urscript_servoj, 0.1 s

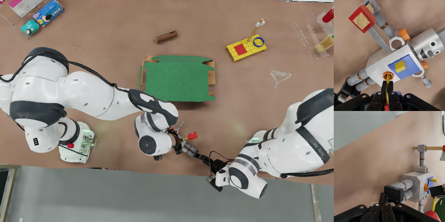R joints 92 9 30 -161 -108 131 75, -94 -152 37, 39 64 -66, 34 57 75, 0. L joints -70 18 -21 -134 72 164 92, -22 -50 86, 17 -40 -90, 92 39 0, 6. Camera -145 23 1114, 26 0 -96, 5 -100 1
servoj([1.6117, 0.1591, 0.5191, -2.8120, -1.8812, 2.2920, 1.3084]) # right
rq_move(255) # right
servoj([-1.2146, 0.3140, -0.3606, -2.3400, 1.2529, 2.8651, 1.6121]) # left
rq_move(239) # left

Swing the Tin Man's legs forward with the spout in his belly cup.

servoj([1.5975, 0.0581, 0.5136, -2.8390, -1.8585, 2.3354, 1.2605]) # right
rq_move(254) # left
